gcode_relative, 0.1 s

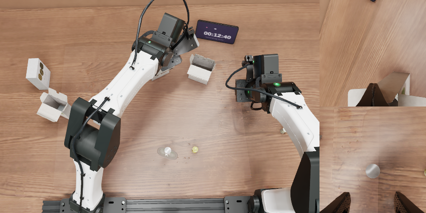R 367 -233 86, 44 1 -90, 4 -100 0, 44. L 484 12 135, 54 -16 -82, -80 -41 -44, 0. Camera 31 36 905, 32 1 -95, -1 -100 -1

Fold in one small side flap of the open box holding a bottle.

T1 G91 G1 X0.0 Y0.0 Z0.0 A0.0 B0.0 C0.0 S44.4
T2 G91 G1 X-0.6 Y1.5 Z-4.1 A-0.1 B-0.1 C0.2 S0.0
